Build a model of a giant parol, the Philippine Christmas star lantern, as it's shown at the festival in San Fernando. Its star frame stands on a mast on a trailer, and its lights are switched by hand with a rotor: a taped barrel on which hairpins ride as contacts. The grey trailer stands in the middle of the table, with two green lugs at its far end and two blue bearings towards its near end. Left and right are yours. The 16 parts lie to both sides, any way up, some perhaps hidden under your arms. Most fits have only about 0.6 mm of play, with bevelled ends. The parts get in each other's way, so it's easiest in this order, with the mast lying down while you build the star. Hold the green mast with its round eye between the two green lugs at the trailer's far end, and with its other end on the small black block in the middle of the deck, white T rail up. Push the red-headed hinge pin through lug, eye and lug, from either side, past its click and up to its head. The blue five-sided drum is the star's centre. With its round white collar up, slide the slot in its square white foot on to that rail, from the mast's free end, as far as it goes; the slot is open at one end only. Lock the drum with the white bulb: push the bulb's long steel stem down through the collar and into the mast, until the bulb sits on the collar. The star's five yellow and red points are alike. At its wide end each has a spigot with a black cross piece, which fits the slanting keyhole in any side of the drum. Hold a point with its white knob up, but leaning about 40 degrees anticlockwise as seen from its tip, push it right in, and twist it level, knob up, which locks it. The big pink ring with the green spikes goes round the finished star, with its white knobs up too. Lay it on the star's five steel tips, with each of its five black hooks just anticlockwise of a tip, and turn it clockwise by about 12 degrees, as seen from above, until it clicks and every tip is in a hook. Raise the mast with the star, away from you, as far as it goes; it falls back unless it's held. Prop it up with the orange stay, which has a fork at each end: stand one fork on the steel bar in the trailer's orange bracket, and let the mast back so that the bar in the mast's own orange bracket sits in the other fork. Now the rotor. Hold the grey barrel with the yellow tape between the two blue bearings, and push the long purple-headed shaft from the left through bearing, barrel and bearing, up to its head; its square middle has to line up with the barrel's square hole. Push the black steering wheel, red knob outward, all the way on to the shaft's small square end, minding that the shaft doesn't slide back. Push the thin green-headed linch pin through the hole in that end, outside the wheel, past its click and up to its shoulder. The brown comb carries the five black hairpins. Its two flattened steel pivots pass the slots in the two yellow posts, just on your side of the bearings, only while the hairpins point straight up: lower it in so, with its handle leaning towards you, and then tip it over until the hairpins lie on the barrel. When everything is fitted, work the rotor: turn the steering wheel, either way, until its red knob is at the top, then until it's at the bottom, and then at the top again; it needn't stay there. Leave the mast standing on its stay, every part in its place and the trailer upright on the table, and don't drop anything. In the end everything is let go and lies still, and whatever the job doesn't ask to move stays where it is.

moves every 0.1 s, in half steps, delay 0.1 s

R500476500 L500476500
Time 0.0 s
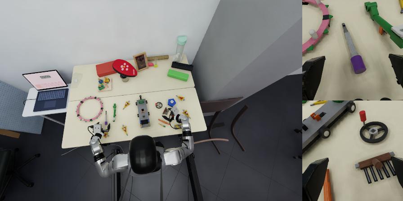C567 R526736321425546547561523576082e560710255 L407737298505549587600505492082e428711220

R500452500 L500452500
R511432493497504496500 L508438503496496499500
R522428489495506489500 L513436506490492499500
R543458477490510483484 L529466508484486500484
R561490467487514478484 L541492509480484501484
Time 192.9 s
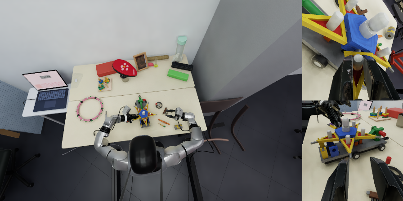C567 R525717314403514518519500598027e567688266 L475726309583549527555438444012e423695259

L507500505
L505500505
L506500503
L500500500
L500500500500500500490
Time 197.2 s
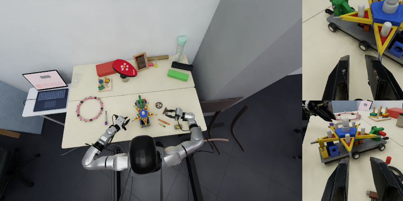C567 R525717314403514518519500598027e567688266 L454725306549550572582501443020e415687234

L419502518512470498500
L415504516512470500500
L416506512510470499500
L416504512510470499500
L412506509510470499500e507522479
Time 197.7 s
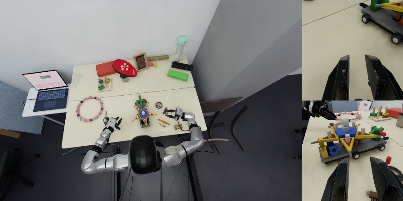C567 R525717314403514518519500598027e567688266 L439728307535544583592502460020e415687229

L414508507510470499500e506526481
L413508505510470501500
L411508503510470501500
L417510502510472499500
L415512499510472499500
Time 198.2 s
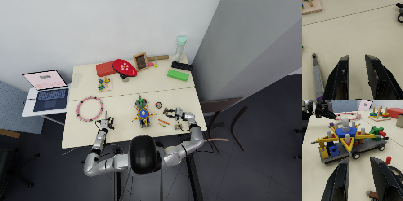C567 R525717314403514518519500598027e567688266 L421731308515538591598502483020e417693226

L413514501510470501500
L419510502508472501500
L423510502508472501500
L427510501508474501500
L433508502508476501500
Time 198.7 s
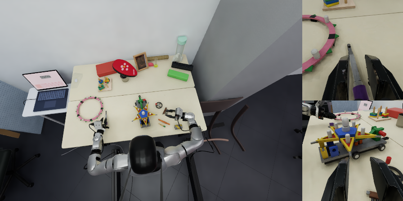C567 R525717314403514518519500598027e567688266 L405735308496532595600501504020e419699226

L450506500506482501500
L460506501504484501500
L465504504504486501500
L469502504504486501500
L473504503502488500500
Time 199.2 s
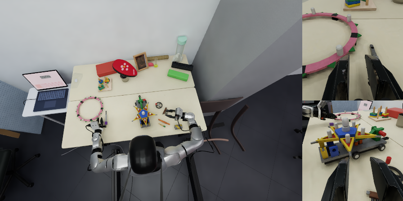C567 R525717314403514518519500598027e567688266 L396737309484528595598499517020e420703229

L475504503502490502500
L477502503502490502500
L478502501502490502500
L480502501502492500500
L484502502
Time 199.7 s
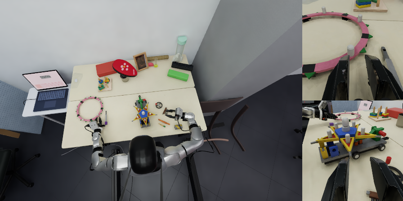C567 R525717314403514518519500598027e567688266 L391738310476526593597498526020e421705231

L490500501
L496498499
hold
hold
L497504512
L494510519499500504500
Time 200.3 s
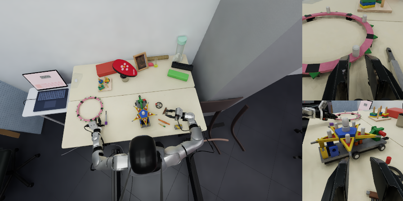C567 R525717314403514518519500598027e567688266 L390738310475526593596498527020e422706232

L489514523
L492518515
L493514507
L495510507
L497506512
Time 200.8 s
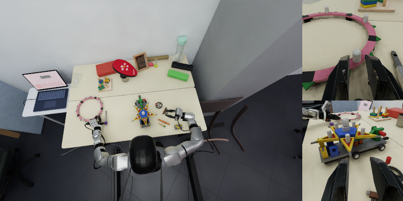C567 R525717314403514518519500598027e567688266 L389741314474526593596499527020e423708238

L496506516
L494508513
L495506509
L498504504
hold
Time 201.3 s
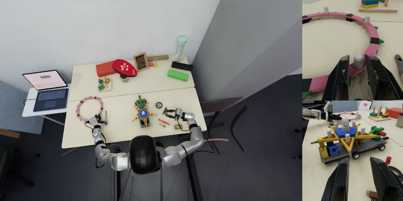C567 R525717314403514518519500598027e567688266 L388742317474526593596500527020e424708242

L504502502
L504502502
L504500502500500500481
L502500502500500500481
L502500502500500500490
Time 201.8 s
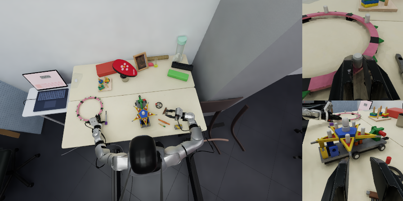C567 R525717314403514518519500598027e567688266 L388742317474526593596500527011e424708243

L498500500500500500490
L500500500500500500490
hold
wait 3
L500484500
L500468500
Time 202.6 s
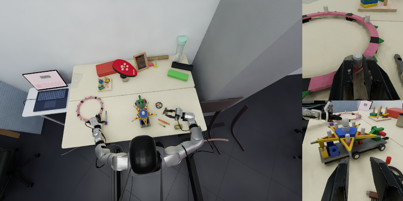C567 R525717314403514518519500598027e567688266 L389742318474526593596500526011e424707241

L516446498502508500490
L531428498506514499490
L555432495508520497490
L571440495511524495490
L573446493511524495490
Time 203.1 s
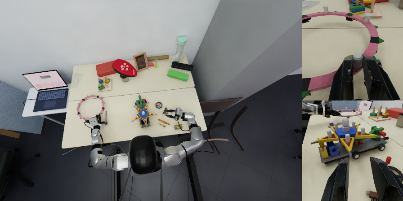C567 R525717314403514518519500598027e567688266 L395733315484527595599500517011e420703234

L572446491511524495490
L572448491511522495490
L572450491511522495490
L572450491512522498490
L572452487510520497490
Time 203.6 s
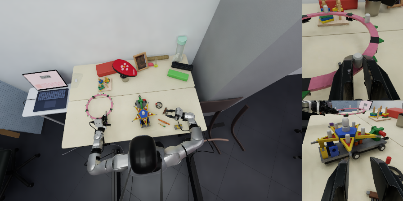C567 R525717314403514518519500598027e567688266 L412726312503524597600496498011e418697226

L570452487510520497490
L572454485510520497490e501488478
L572456485510520497490e503492480
L572458485510520499490
L575464481508522501490
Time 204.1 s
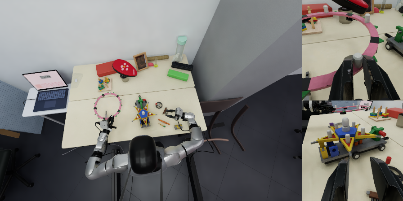C567 R525717314403514518519500598027e567688266 L429719308519519596598493482011e418694221

L575466479506522501490
L573468479506522501490
L575468477506522501490
L576474475506522503490
L576478473506522503490
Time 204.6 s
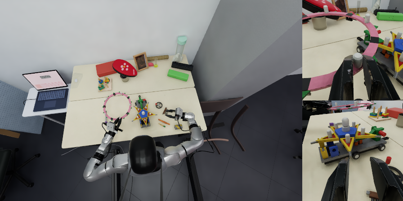C567 R525717314403514518519500598027e567688266 L446713303535517592594492465011e418691220

L576486471503524504490
L578496470501524504490
L578498470499524506490
L578506470499524506490
L578516470497524508490
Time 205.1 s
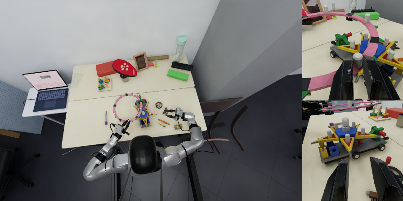C567 R525717314403514518519500598027e567688266 L463711298551516585586496449011e417691221

L572522473495522507490
L551518478495514507490
L541520481495512505490
L536518484495510505490
L536516486497510506490
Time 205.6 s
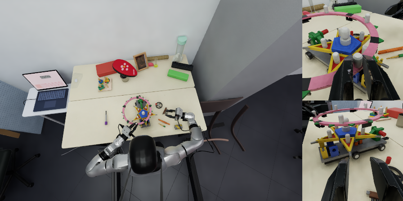C567 R525717314403514518519500598027e567688266 L476715293561521576578499437011e418696225

L532514486498508504490
L526512487498508504490
L521508491498506502490
L519506492498506502490
L517506492
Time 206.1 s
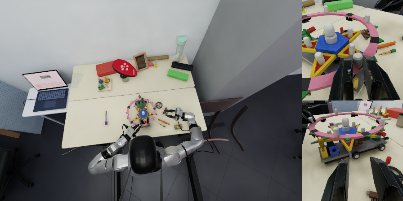C567 R525717314403514518519500598027e567688266 L481717292564525572575500433011e419699227

L517506492500504502490
L517504492500504502490e500502512
L513500496e498498512
L507500495
L504498497
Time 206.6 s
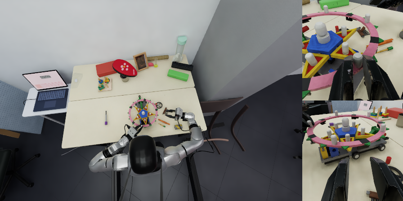C567 R525717314403514518519500598027e567688266 L484719291566527570573502432011e419700230

L504496497
L502496498
L502494498
L502496498
hold
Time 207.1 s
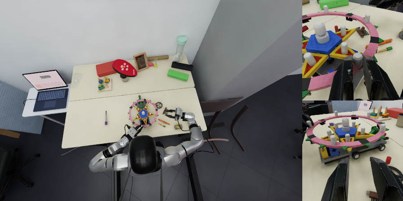C567 R525717314403514518519500598027e567688266 L484719290566527570573501431011e419700230

hold
hold
L500504498
L500510498
L500516498
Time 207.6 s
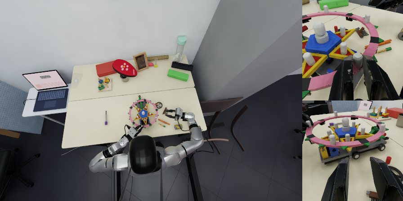C567 R525717314403514518519500598027e567688266 L484719290566526571573500432011e419701229

L498520498
L498518498500500500490
L498518500
L500518500
L500518500
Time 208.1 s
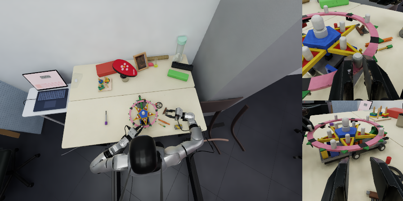C567 R525717314403514518519500598027e567688266 L484722290566526571573500432011e420702228

L498516500500504500490
L494516499498506500490
L490512499498510502490
L486508498500512502490
L484502500500512502490
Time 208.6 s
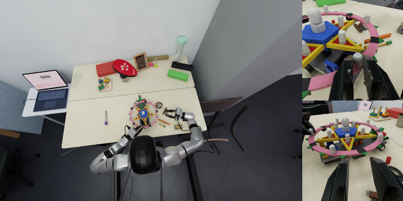C567 R525717314403514518519500598027e567688266 L483725290569526568570500429011e420702228

L484502502500512500490e489478509
L484502502500514500490
L483502504500512500490
L484502502498512500490
L481500504498512500490
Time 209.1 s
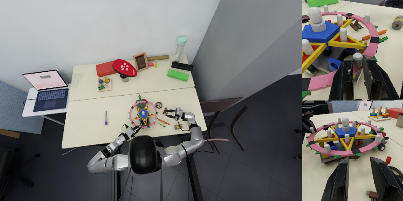C567 R525717314403514518519500598027e567688266 L480725290576525560562500422011e418698229

L483500504498512500490
L483502504500512502490
L481502506500514502490
L483502504500512502490
L481502506498512502490
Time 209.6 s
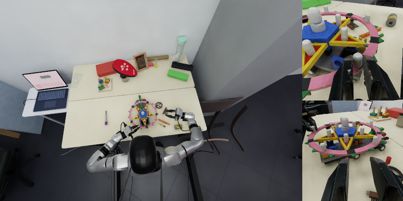C567 R525717314403514518519500598027e567688266 L478725290581525553555500416011e417696230

L481500506498512502490
L481502506498512502490
L481502506500514502490
L479502507500516502490
L481502508500514502490
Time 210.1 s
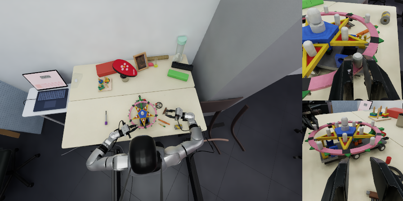C567 R525717314403514518519500598027e567688266 L475725291586526544546500411011e417696232

L483502508498514500490
L483500508498514500490
L483500508498514500490
L487500506498508500490
L491500507
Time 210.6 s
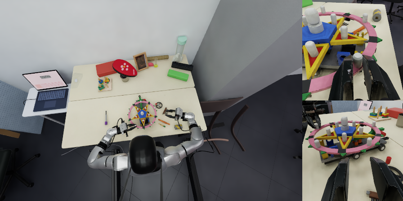C567 R525717314403514518519500598027e567688266 L472725291591526533534500406012e417697235

L493500507
L493500507
L493500507
L493500507
L495500505
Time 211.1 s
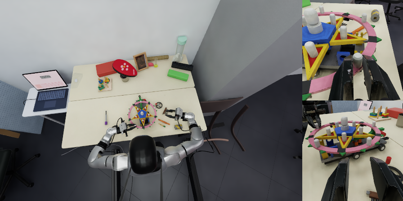C567 R525717314403514518519500598027e567688266 L472725291591525532533500406011e417697236

L495500505
L495502505
L496502503
L496502503
L498500504
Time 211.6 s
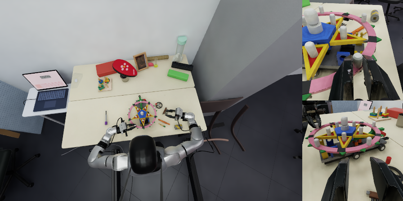C567 R525717314403514518519500598027e567688266 L472725291592525531533499405011e417697236

L498502504500496502514
L498500504500498502508
L498500502502498502505
L502498496
hold
hold
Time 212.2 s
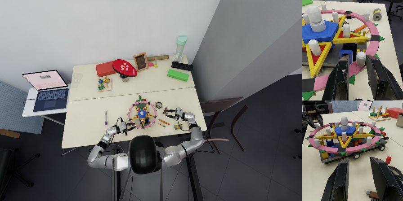C567 R525717314403514518519500598027e567688266 L471725292591526533535499406020e417697236

hold
hold
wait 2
R503510494499502492500 L487496494
R507520491494506485500 L473492491
R511536479489508474500 L463488487
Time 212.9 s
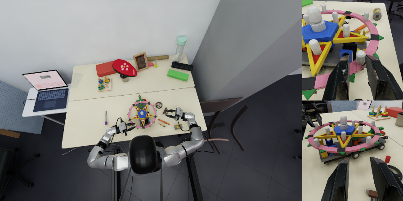C567 R525718314403516520520500598027e568687266 L470725292590527533535501406020e417696236

R511546473486510468500 L463486487
R510552469486510464500 L477488493
R508554467486510464500 L490492499
R510554465487510462500 L498496500
R510552465488510464500
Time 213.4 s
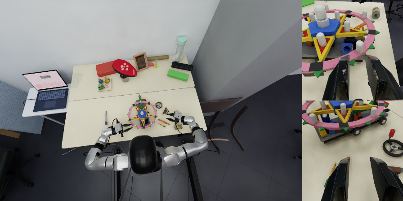C567 R528727309412541525529502596027e571680261 L465723290590527534535501406020e416693233

R507538475491506475500
R505530476493506479500
R507530477495508479500
R507528477495508479500
R504524480496506483500
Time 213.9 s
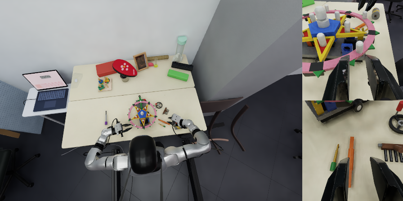C567 R530734304425559529536500593027e572675259 L464723290591526533535500406020e416693233

R506520483496506485500
R504518484498506486500
R504520484496506483500
R504520484496506483500
R504518484498506484500
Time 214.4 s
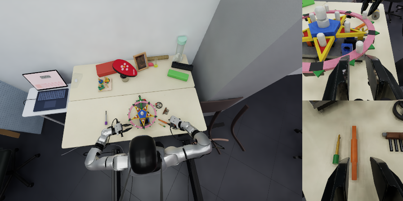C567 R531737302432566532540498592027e572673257 L464723290591526533535500406020e416693233

R503512488499504490500
R501508490499500494500
R501506494
R503504494
R502504496
